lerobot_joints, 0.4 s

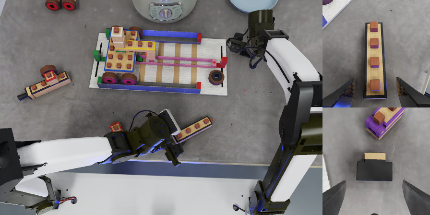R joints 3 114 85 -30 11 21, 492 -308 56, 47 -16 -87, -32 -95 0, 69. L joints -64 95 45 5 -4 -2, 192 -67 51, 34 -61 -72, -87 -50 1, 50. Camera -2 -28 795, 35 2 -94, 3 -100 -1
{"right_j1.pos": 2.8, "right_j2.pos": 114.1, "right_j3.pos": 84.7, "right_j4.pos": -30.5, "right_j5.pos": 11.2, "right_j6.pos": 20.8, "right_grip.pos": 79, "left_j1.pos": -64.0, "left_j2.pos": 94.8, "left_j3.pos": 45.1, "left_j4.pos": 5.0, "left_j5.pos": -3.6, "left_j6.pos": -1.5, "left_grip.pos": 56}

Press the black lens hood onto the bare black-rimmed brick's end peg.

{"right_j1.pos": 2.8, "right_j2.pos": 114.1, "right_j3.pos": 84.7, "right_j4.pos": -30.5, "right_j5.pos": 11.2, "right_j6.pos": 20.8, "right_grip.pos": 79, "left_j1.pos": -64.3, "left_j2.pos": 95.6, "left_j3.pos": 45.3, "left_j4.pos": 5.9, "left_j5.pos": -3.4, "left_j6.pos": -1.5, "left_grip.pos": 57}
